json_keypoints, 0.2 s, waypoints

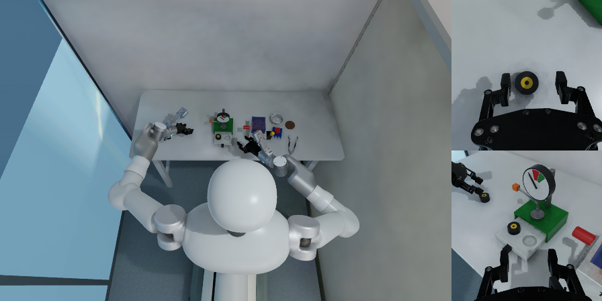R 495 -22 158, 67 66 -34, 70 -72 0, 45. L 615 296 64, 58 -40 -71, -57 -82 0, 49. Camera -165 26 1303, 46 3 -89, 7 -100 0
{"right": {"points": [414.2, -100.4, 198.6, 472.5, 1.5, 157.8, 517.6, -45.0, 157.7]}, "left": {"points": [544.9, 344.3, 148.3, 595.0, 267.2, 63.7, 634.3, 324.2, 63.4]}}

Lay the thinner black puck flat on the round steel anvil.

{"right": {"points": [414.3, -100.5, 198.4, 472.1, 1.9, 157.7, 518.2, -45.3, 157.6]}, "left": {"points": [546.1, 350.2, 148.4, 595.3, 272.5, 63.8, 635.4, 329.6, 63.4]}}
